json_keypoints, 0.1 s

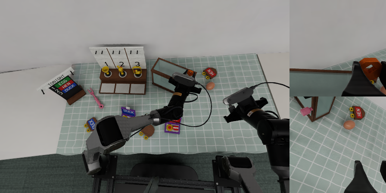R 221 -298 249, 61 -1 -79, 40 -86 32, 34. L 380 -141 223, 89 -42 -17, -42 -91 -1, 28. Camera 0 0 850, 39 10 -91, 2 -100 -9
{"right": {"points": [147.2, -297.2, 343.2, 210.3, -275.2, 240.0, 231.5, -321.4, 257.1]}, "left": {"points": [272.7, -90.9, 243.6, 369.8, -162.5, 223.1, 390.0, -119.3, 223.6]}}

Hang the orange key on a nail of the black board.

{"right": {"points": [147.3, -297.1, 343.2, 210.2, -274.7, 239.8, 231.7, -321.5, 257.1]}, "left": {"points": [269.9, -89.1, 248.3, 372.8, -148.3, 228.1, 381.3, -130.2, 228.2]}}
